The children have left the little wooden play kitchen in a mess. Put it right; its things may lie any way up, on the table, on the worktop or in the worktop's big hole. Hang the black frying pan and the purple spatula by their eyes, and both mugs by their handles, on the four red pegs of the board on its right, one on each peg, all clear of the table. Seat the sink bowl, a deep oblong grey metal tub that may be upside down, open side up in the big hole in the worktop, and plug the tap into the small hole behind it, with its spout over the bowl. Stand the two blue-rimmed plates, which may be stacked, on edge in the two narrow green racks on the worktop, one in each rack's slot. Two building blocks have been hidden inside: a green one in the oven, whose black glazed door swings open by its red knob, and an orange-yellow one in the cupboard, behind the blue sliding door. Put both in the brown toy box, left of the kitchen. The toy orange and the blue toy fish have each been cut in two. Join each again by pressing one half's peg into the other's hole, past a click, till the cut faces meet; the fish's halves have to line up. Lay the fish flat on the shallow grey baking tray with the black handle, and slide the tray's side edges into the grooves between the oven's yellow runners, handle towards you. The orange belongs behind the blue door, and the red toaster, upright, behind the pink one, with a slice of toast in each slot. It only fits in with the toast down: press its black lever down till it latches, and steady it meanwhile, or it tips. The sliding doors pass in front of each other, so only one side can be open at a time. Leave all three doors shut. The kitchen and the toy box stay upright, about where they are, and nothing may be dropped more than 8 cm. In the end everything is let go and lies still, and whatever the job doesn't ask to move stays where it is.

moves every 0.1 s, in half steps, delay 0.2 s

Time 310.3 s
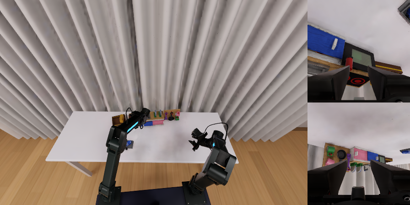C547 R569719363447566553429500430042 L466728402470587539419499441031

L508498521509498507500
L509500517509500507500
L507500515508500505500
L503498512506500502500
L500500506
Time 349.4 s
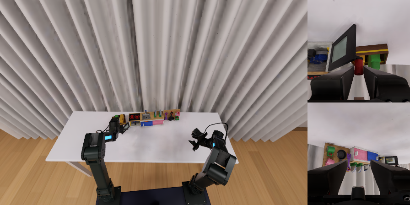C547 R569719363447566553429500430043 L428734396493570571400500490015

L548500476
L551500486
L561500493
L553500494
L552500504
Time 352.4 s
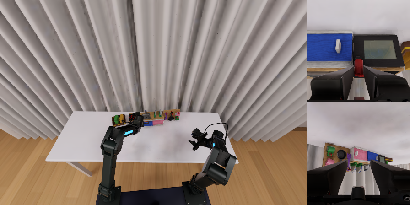C547 R569719363447566553429500430043 L467734410492571570401500489016

hold
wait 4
L501490488
L502480478
L502472472
L502470470
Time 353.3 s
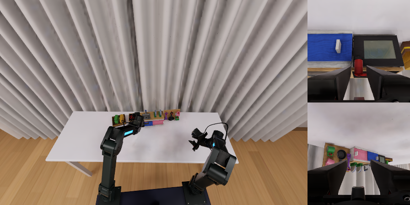C547 R569719363447566553429500430043 L467733409492571570401500490025

L489470459
L478470452
L476474454
L484486475
L483492481
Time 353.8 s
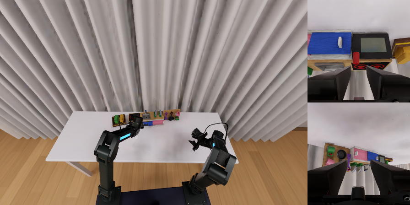C547 R569719363447566553429500430043 L465725400493570571400500490025

L480494478
L480490478
L485492483
L489494487
L491494489
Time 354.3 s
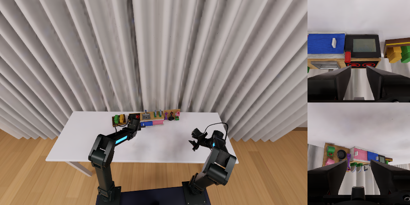C547 R569719363447566553429500430043 L461723395492571570401499489025

L491494489
L491494489
L493494489
L496496494
L498498498
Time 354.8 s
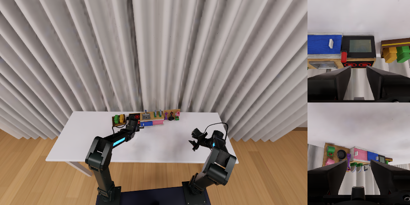C547 R569719363447566553429500430043 L458722393492571570401499489025

hold
hold
hold
hold
hold
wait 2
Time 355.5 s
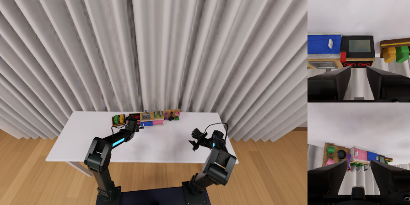C547 R569719363447566553429500430043 L458722392492571570401500489025

hold
hold
hold
hold
hold
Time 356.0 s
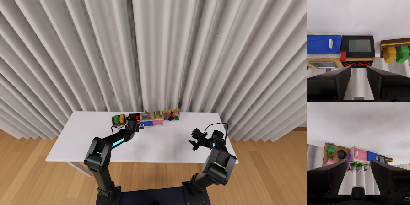C547 R569719363447566553429500430043 L458722392492571570401500490025

hold
hold
hold
hold
hold
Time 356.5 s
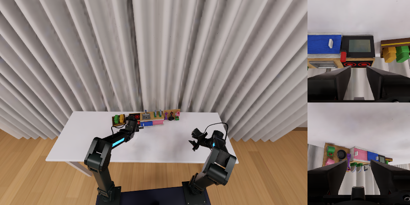C547 R569719363447566553429500430043 L458722392492571570401500490025

done
